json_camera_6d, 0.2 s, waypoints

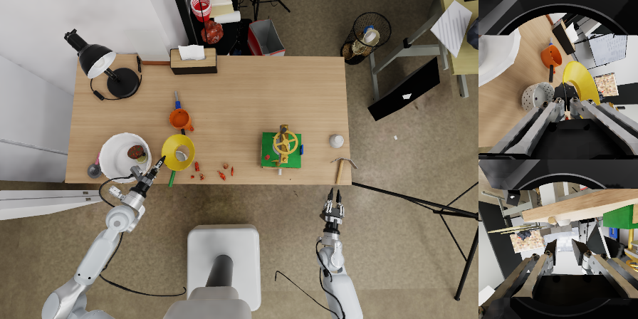R 438 144 1062, 21 -93 30, -96 -26 -12, 31. L -323 -9 1001, 40 -77 50, 50 -28 -82, 3. Camera 1127, 0 -13 -99
{"right": {"position": [0.438, 0.144, 1.062], "rotation": [-0.185, 0.266, 0.946, -0.959, -0.258, -0.115], "gripper": 0.031}, "left": {"position": [-0.323, -0.009, 1.001], "rotation": [-0.769, -0.577, -0.276, 0.503, -0.278, -0.818], "gripper": 0.003}}

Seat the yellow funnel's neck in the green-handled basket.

{"right": {"position": [0.453, 0.144, 1.063], "rotation": [-0.102, 0.297, 0.950, -0.970, -0.242, -0.028], "gripper": 0.032}, "left": {"position": [-0.343, 0.009, 1.003], "rotation": [-0.794, -0.550, -0.258, 0.474, -0.294, -0.830], "gripper": 0.000}}
